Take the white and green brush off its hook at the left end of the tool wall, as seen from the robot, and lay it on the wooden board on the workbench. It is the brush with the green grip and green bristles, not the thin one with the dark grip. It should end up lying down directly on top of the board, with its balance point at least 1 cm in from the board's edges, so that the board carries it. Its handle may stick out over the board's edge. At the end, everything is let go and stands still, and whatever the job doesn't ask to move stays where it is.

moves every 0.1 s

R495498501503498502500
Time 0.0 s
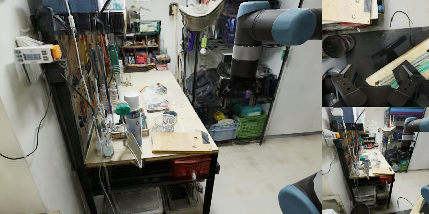C528 R561584400499600497600501504085

R490496502505496503500
R474491504513491508500
R460487505519486512500
R444481507527480517500
R431477508533476520500
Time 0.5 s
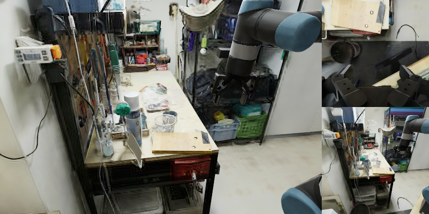C528 R552580402489599512598509515085

R423473509537473523500
R418470509540472524500
R416469508541471525500
R415468507542470525500
R415468506542470525500
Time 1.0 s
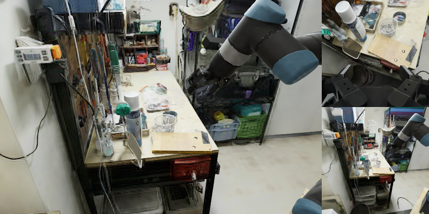C528 R527571406458580542585519549085

R415468506542470525500
R416469505542470525500
R416469505542470525500
R417470504542470525500
R417470504542470525500
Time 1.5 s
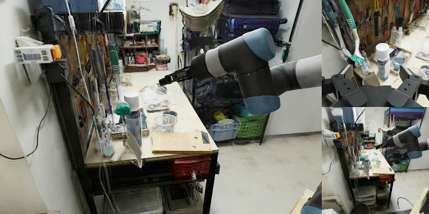C528 R501560409426542552560510579085

R422473503539472523500
R427475503537473522500
R442481502530479518500
R456486501523483514500
R472493500515489509500
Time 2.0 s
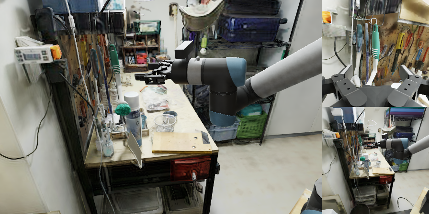C528 R481552411408508539538490592085

R483497499509494505500
R491499499504497502500
R496501500
R498501500
R499502500
